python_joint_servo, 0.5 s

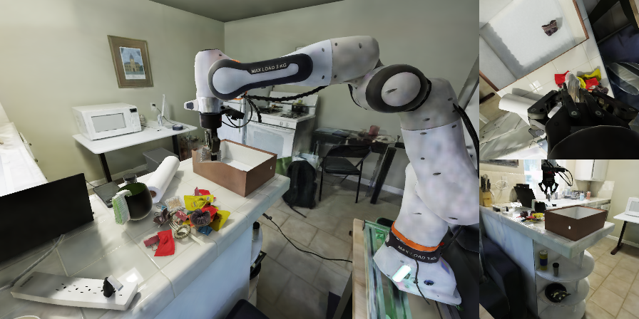R joints 8 26 8 -74 -4 100 -36, 674 165 184, 0 0 -100, -79 62 0, 24. Camera 262 676 471, 45 -79 -42, -86 -51 2
arm.servo_j([0.144, 0.457, 0.135, -1.292, -0.075, 1.750, -0.637])
arm.gripper.move(0.024)

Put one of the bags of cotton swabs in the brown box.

arm.servo_j([0.059, 0.336, 0.107, -1.474, -0.041, 1.817, -0.746])
arm.gripper.move(0.000)
